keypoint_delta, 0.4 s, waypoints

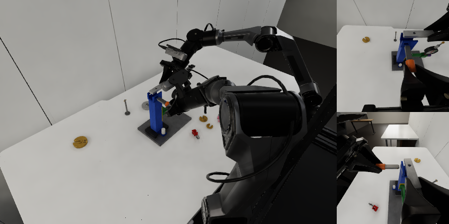R -14 460 633, -58 49 -65, -75 0 66, 20. L 11 480 525, -51 71 48, 68 -1 73, 19. Camera 686, 0 69 72, 100 0 0

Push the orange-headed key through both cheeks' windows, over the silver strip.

R501506500483500513513500487 L502502499483501484509499512
